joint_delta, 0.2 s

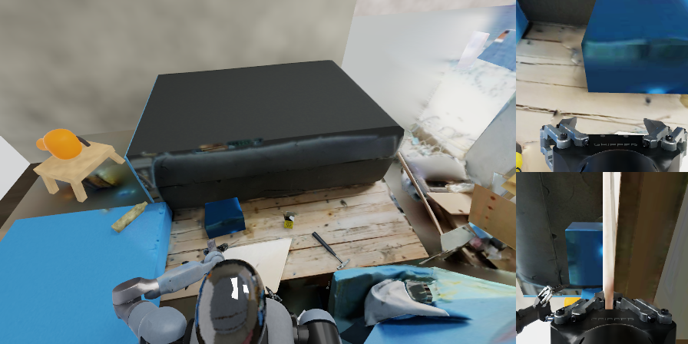R joints -77 73 5 56 86 -10 -58, 311 -75 10, 79 61 -1, 0 -1 -100, 10. L joints 20 -43 45 -105 -97 2 -69, 515 221 131, 63 18 -75, 27 -96 -1, 94. Camera -93 -65 1387, 69 2 -72, -1 -100 -3

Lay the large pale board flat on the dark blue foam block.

R477488507551507497523490 L513545498473508483512499
